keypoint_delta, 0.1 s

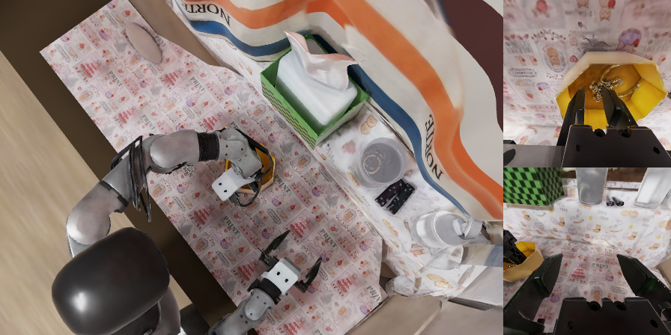R 110 950 3, 63 28 73, 76 0 -65, 82. L 0 1050 181, 5 100 2, -61 1 80, 23. Camera 1072, 0 98 19, 100 0 0

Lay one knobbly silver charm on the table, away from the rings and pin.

R500500500 L500502502496500505502500498
